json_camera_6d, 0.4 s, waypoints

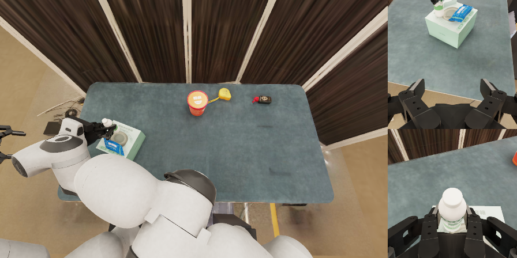R -393 -16 715, 26 -37 89, 93 34 -13, 34. L -701 65 626, 63 16 76, 19 92 -35, 85. Camera 833, 1 -35 -94
{"right": {"position": [-0.393, -0.016, 0.715], "rotation": [0.259, -0.863, -0.433, 0.930, 0.344, -0.130], "gripper": 0.034}, "left": {"position": [-0.701, 0.065, 0.626], "rotation": [0.754, -0.361, -0.549, 0.188, 0.919, -0.346], "gripper": 0.085}}

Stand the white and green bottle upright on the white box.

{"right": {"position": [-0.394, -0.012, 0.717], "rotation": [0.269, -0.866, -0.422, 0.929, 0.349, -0.125], "gripper": 0.064}, "left": {"position": [-0.701, 0.065, 0.626], "rotation": [0.754, -0.363, -0.547, 0.189, 0.918, -0.348], "gripper": 0.085}}
